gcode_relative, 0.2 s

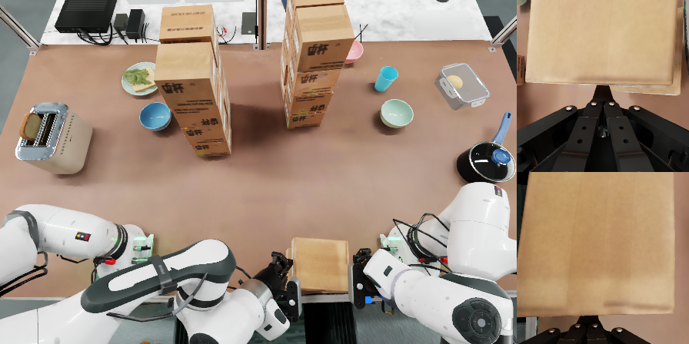R -84 -234 245, 24 22 -95, 97 2 25, 0. L -74 -60 238, 43 -49 -76, -88 -3 -47, 1. Camera -96 15 1025, 36 1 -93, 0 -100 -1

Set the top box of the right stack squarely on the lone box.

T1 G91 G1 X-3.8 Y-0.1 Z-12.8
T2 G91 G1 X-3.8 Y-1.1 Z-13.6 A0.1 B0.1 C0.1 S0.0
